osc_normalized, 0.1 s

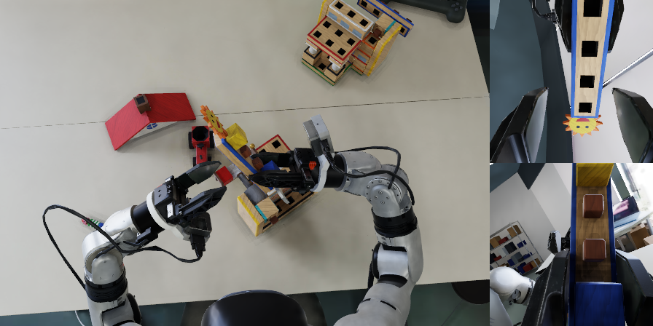R 273 -17 297, 2 97 25, 87 11 -48, 31. L 261 39 305, 33 -86 39, 87 11 -49, 50. Camera 69 12 950, 31 -2 -95, -8 -100 0

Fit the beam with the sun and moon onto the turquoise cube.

[0.000, 0.000, 0.000, 0.000, 0.000, 0.000, 0.58, 0.000, 0.000, 0.000, 0.000, 0.000, 0.000, -0.24]
